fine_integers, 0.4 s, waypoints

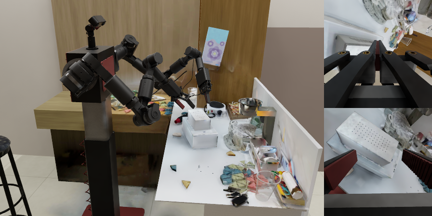R 484 -17 210, 62 22 -75, 63 -71 32, 85. L 601 117 212, 19 -72 -67, 55 -49 68, 0. Camera 485 -1493 745, -10 93 -34, 99 11 0
48358,-1692,21038,26378,11737,10885,8477,60062,11724,21190,21742,7641,-774,0

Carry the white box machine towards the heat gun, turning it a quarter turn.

47893,-284,16176,27367,5626,11818,8518,61033,8732,17437,22491,2794,-30,0
